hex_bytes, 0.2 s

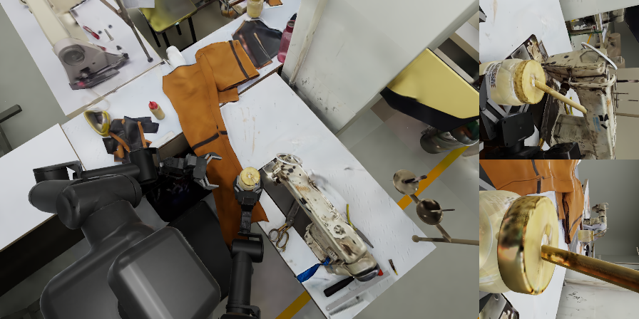R 40 997 203, 8 17 98, 100 0 -8, 87. L -66 912 201, 94 34 -8, -8 0 -100, 107. Camera 1038, 0 96 27, 100 0 0

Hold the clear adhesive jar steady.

8008008008008008009058008008008008008000A4
